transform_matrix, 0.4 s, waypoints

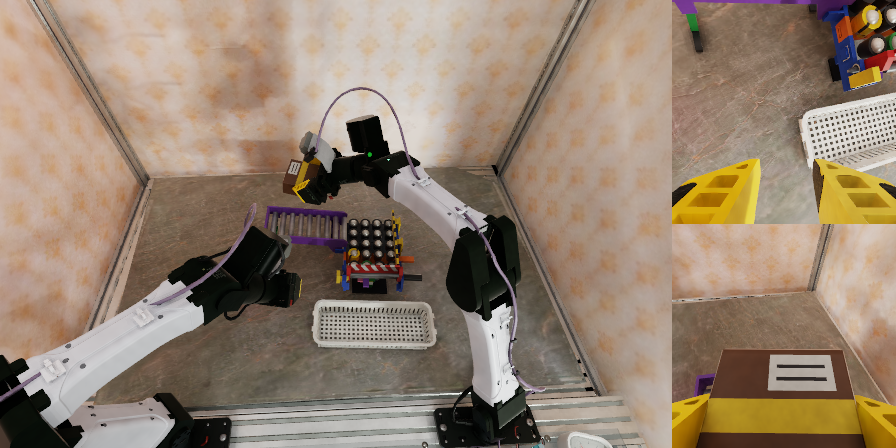R 473 55 266, 28 86 -41, 96 -25 13, 72. L 243 95 180, 46 -32 -83, -27 -94 21, 32. Camera -119 16 833, 62 -4 -78, -5 -100 2
right matrix: -0.005 0.959 0.284 0.473 0.433 -0.254 0.865 0.055 0.902 0.127 -0.414 0.266; gripper: 0.072
left matrix: 0.849 -0.267 0.456 0.243 -0.125 -0.940 -0.316 0.095 0.514 0.211 -0.832 0.180; gripper: 0.032

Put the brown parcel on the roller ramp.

right matrix: -0.030 0.994 0.107 0.439 0.430 -0.084 0.899 0.097 0.902 0.073 -0.425 0.225; gripper: 0.031
left matrix: 0.848 -0.273 0.455 0.243 -0.125 -0.936 -0.328 0.095 0.515 0.221 -0.828 0.180
